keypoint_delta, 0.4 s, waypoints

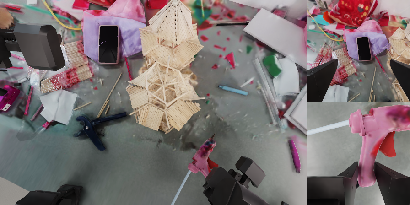R 169 443 -101, -16 97 16, 70 -1 71, 21. L -230 218 198, 8 64 77, 99 1 -11, 86. Camera 510, 0 96 29, 100 0 0

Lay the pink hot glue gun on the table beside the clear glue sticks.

R610504579522499529501500490 L500500500500500500500500500
